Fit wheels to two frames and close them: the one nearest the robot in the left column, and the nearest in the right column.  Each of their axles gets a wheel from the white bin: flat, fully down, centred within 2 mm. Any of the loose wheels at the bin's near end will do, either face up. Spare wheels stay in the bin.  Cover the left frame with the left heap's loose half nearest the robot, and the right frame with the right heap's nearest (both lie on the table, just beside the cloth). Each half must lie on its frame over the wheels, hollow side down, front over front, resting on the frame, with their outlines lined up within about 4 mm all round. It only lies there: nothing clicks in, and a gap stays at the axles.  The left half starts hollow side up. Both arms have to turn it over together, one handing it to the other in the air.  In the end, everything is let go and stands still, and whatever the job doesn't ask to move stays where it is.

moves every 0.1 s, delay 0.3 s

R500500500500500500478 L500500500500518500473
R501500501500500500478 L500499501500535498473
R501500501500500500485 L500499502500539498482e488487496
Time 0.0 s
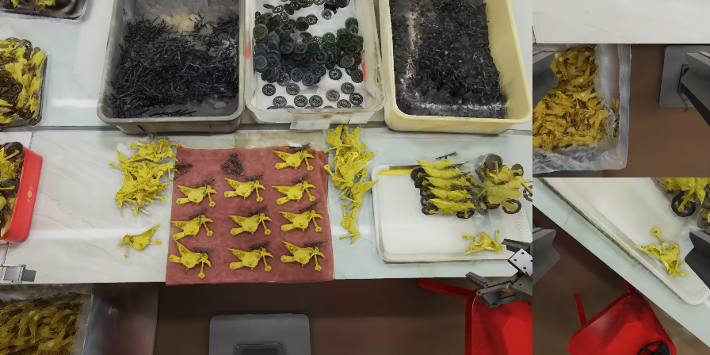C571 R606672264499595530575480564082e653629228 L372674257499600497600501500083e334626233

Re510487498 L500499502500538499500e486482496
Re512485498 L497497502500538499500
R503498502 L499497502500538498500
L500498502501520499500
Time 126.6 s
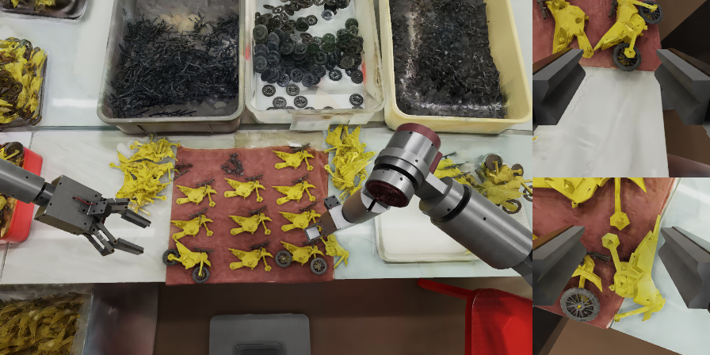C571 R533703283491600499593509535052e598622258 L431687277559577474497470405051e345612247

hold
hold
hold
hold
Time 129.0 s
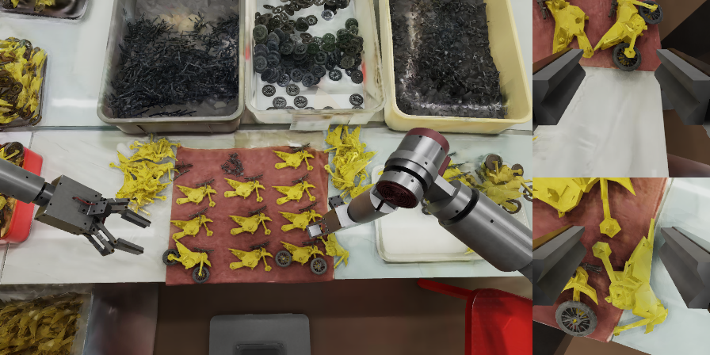C571 R533706284487599499595513529052e602625257 L431687277559577474497470405051e345612247

R500502500
R500502500
hold
hold
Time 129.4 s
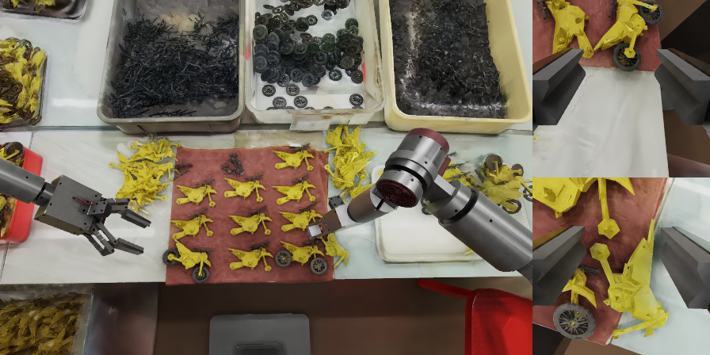C571 R533707284486599499595514529052e602626256 L431687277559577474497470405051e345612247

hold
hold
R500501499
R500502499
R501502499
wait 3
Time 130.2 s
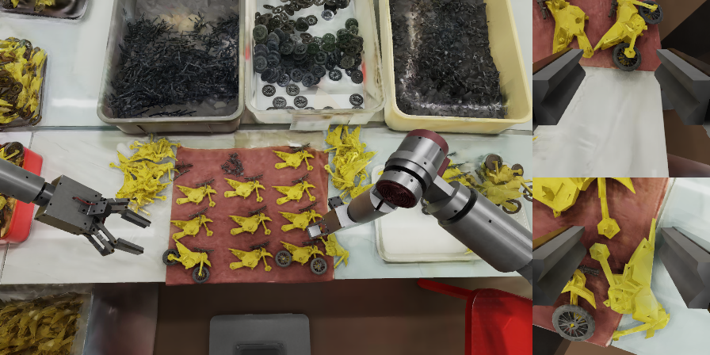C571 R533708283486599498595514528052e602626256 L431687277559577474497470405051e345612247

hold
R500500500500501500484
R500500500500501500484
R501500499500500500490
R500500500500500500491
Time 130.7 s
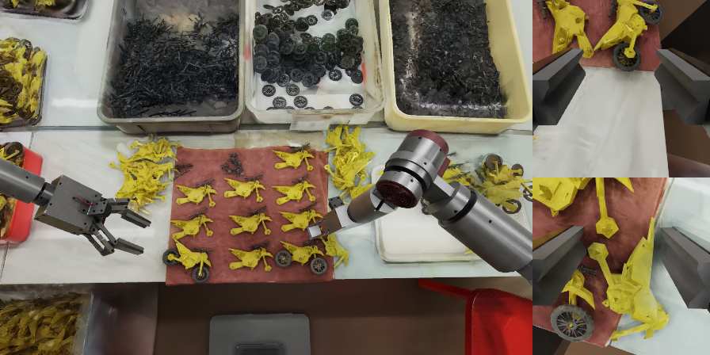C571 R534708283486599498595514528049e602626256 L431687277559577474497470405051e345612247

R500500500500500500491
R499500500500500500491
hold
hold
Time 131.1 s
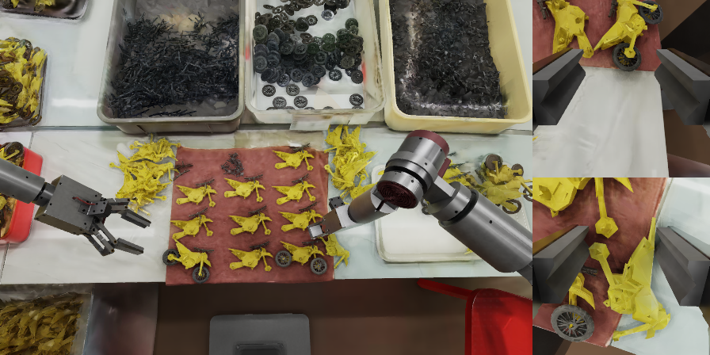C571 R534708283486599498595514528046e602626256 L431687277559577474497470405051e345612247

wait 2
R501499500
R501499500
R502498501
R503497501
R504495501
R503493501
R503488501
R502484501
R501481501
R500480501
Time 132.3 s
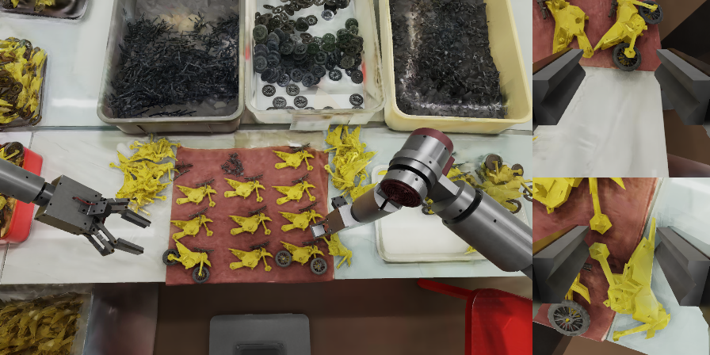C571 R535707283486599498595514528046e603626256 L431687277559577474497470405051e345612247

R500488501
R500496501
hold
hold
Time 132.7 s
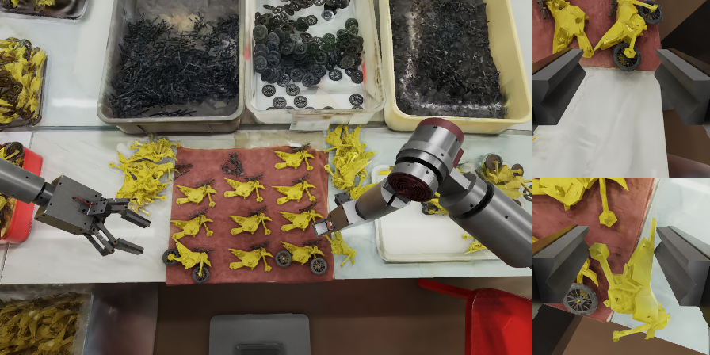C571 R535700284486599498595514528046e604622258 L431687277559577474497470405051e345612247

R498500500501498500490e499500500
R492501499501493500490e492499501
R483501496500487499490e482499502
R475501494500482499490e472497502
R469501491501478499490e467496501
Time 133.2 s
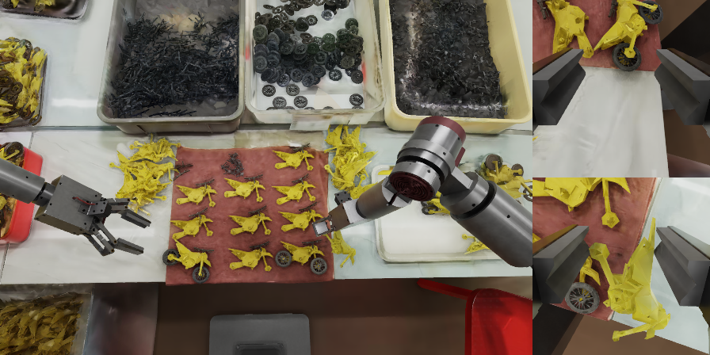C571 R535699283486599498594514530046e602622258 L431687277559577474497470405051e345612247

R467502489501475499490e463495500
R465501487501473498490e460493498
R467500485501472498490e459491496
R470500484501473498490e462491494
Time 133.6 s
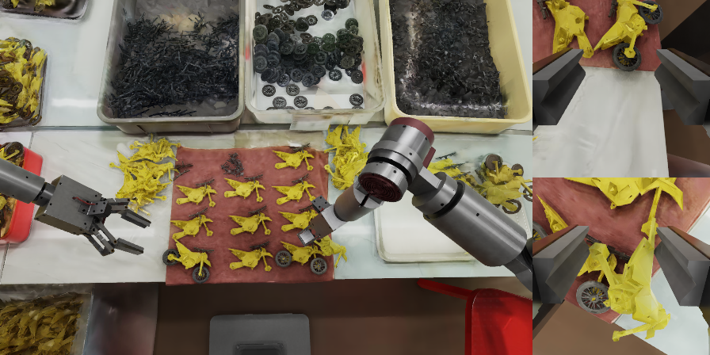C571 R525700281489599495581512557046e592620258 L431687277559577474497470405051e345612247

R474500485501476497490e465491493
R478499487501479498490e470492493
R484498490501484499490e478494494
R491499494500491499490e487496496
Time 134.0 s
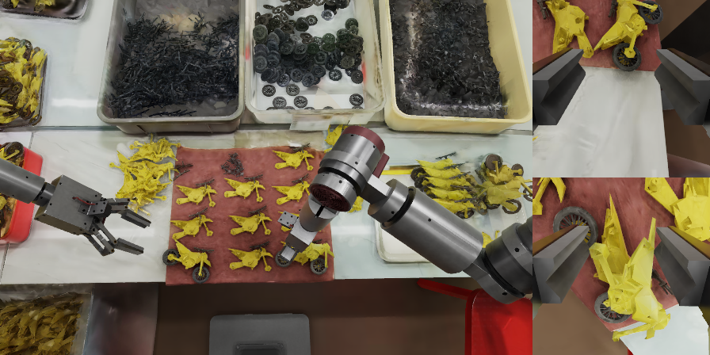C571 R513701275494600493552509585046e577618257 L431687277559577474497470405051e345612247

R496500497500497499490e493497498
R498500499
hold
hold
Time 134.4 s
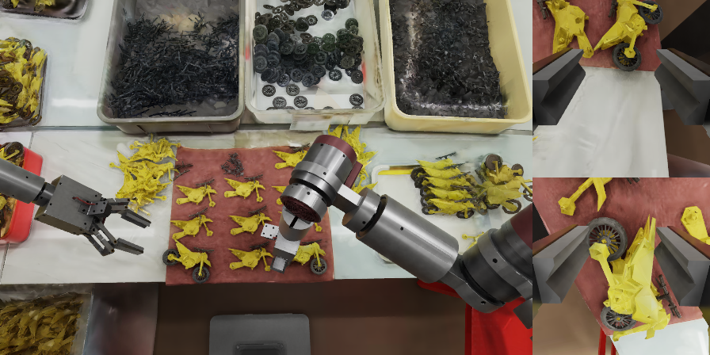C571 R508700271497600493535508593046e569615255 L431687277559577474497470405051e345612247

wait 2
R500501500
R500503500
R501504500
R500504499
R500503500
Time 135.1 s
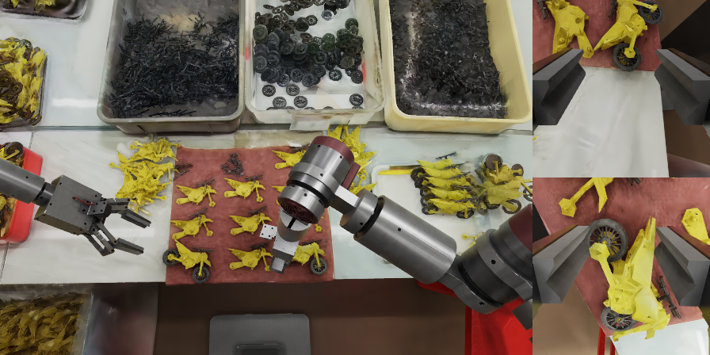C571 R508701271498600493535507594046e568615254 L431687277559577474497470405051e345612247

R501503500
R501503499
R501503499
R500503500500499500490
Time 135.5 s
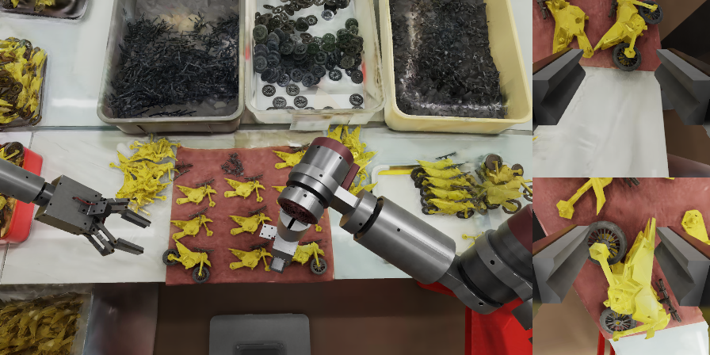C571 R507701272498600493535507594046e568615254 L431687277559577474497470405051e345612247

hold
R500502500
R500502500
R500503500
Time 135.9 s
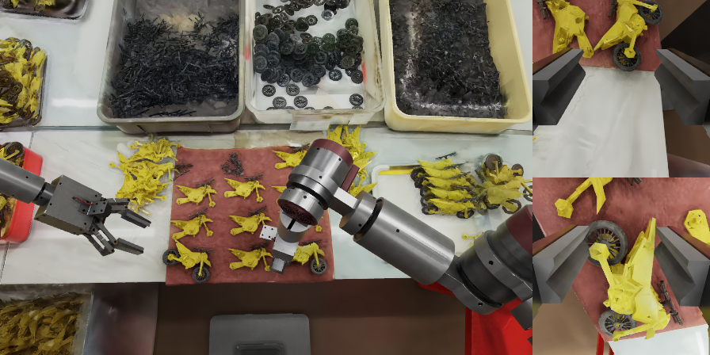C571 R508702271498600493534507594046e568616254 L431687277559577474497470405051e345612247

R500503500
R500503499
R500503500
R500502500
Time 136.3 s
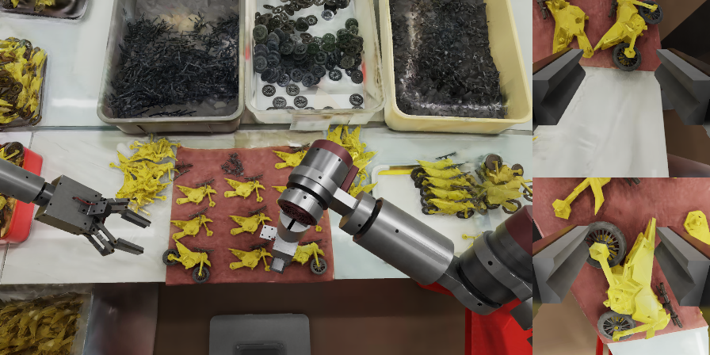C571 R507703272498600493534507594046e568616254 L431687277559577474497470405051e345612247

hold
hold
hold
hold
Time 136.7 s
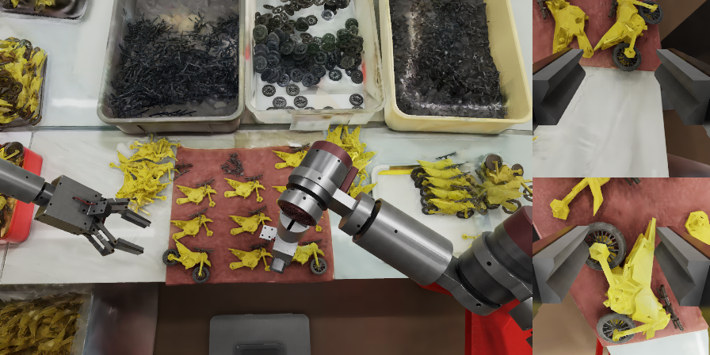C571 R508704271498600493534507594046e568617254 L431687277559577474497470405051e345612247

R501501499
R502501499
R502502499
hold
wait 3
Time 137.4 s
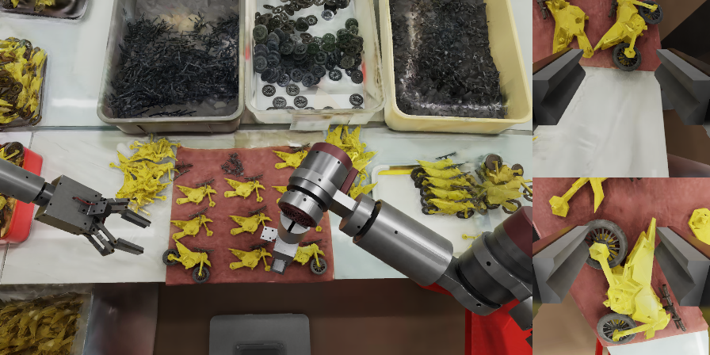C571 R508705271498600493534507594046e569617254 L431687277559577474497470405051e345612247

hold
R500500500500500500514
R500500500500500500512
R500500500500500500509
hold
R500498500
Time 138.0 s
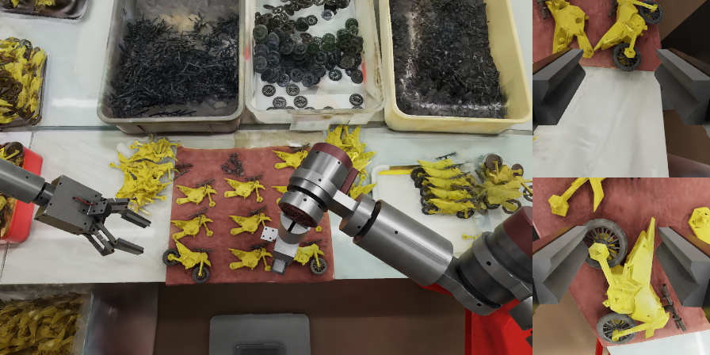C571 R508705271498600493534507594052e569617254 L431687277559577474497470405051e345612247

R500496500
R500488500
R500480500
R500468501
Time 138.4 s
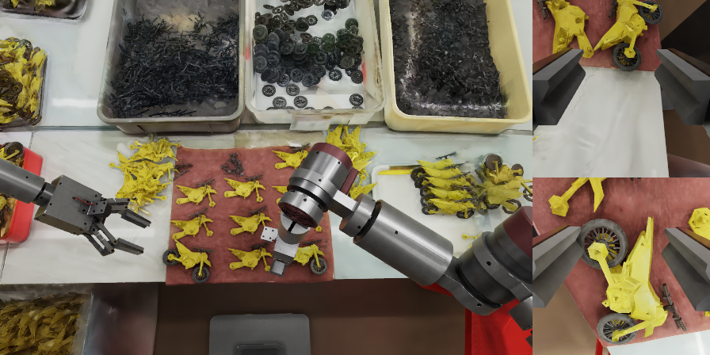C571 R508705271498600493534507594056e569617254 L431687277559577474497470405051e345612247

R500460502
R499458502
R499461502
R499478501
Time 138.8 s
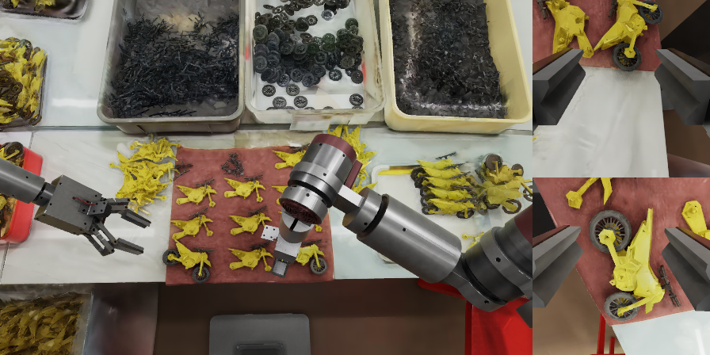C571 R509695270499600493534507594056e569613255 L431687277559577474497470405051e345612247

R499493501
hold
hold
hold
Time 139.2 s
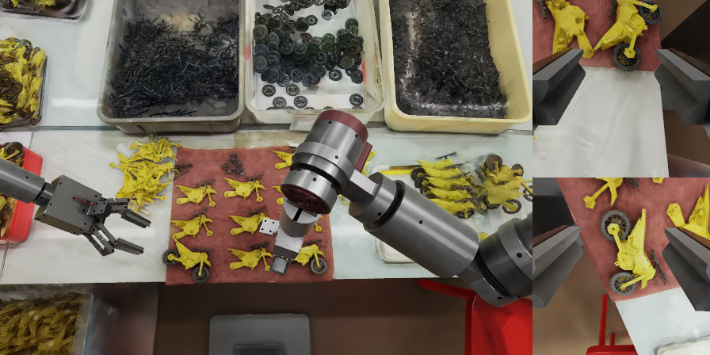C571 R508683271498600494534507594056e568606257 L431687277559577474497470405051e345612247

hold
hold
hold
hold
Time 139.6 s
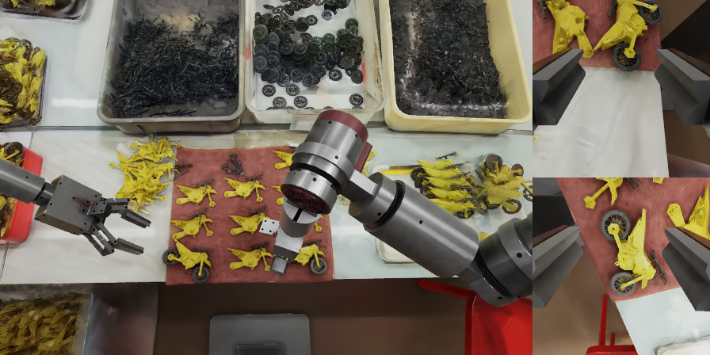C571 R508683271498600494534507594056e568606257 L431687277559577474497470405051e345612247

hold
hold
hold
hold
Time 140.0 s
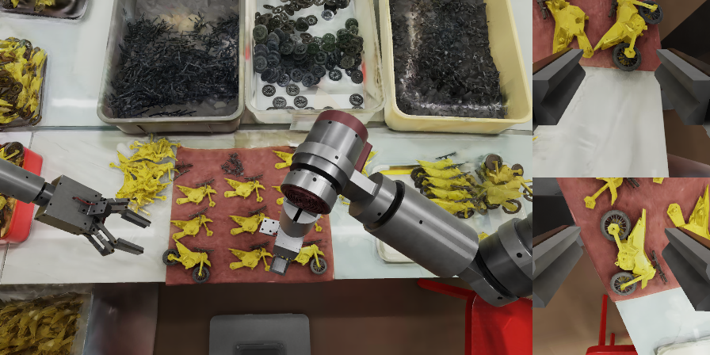C571 R508683271498600494534507594056e568606257 L431687277559577474497470405051e345612247

hold
hold
hold
hold
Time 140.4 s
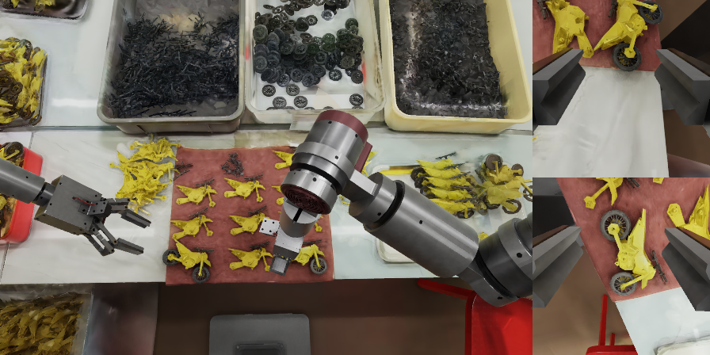C571 R508683271498600494534507594056e568606257 L431687277559577474497470405051e345612247

done
